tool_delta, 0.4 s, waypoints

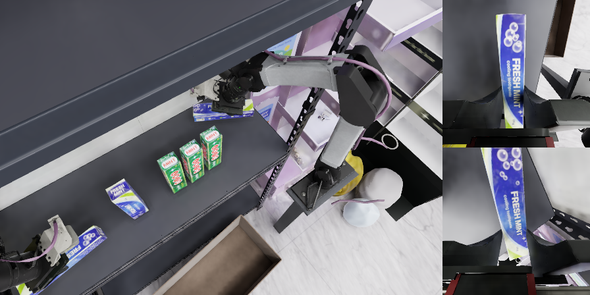R 29 714 533, -36 90 25, 1 -26 96, 48. L -389 701 58, 33 87 37, 67 7 -74, 33. Camera 795, 0 88 47, 100 0 0

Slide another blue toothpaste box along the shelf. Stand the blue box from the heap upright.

R514508488499499498458 L508493490504502503467
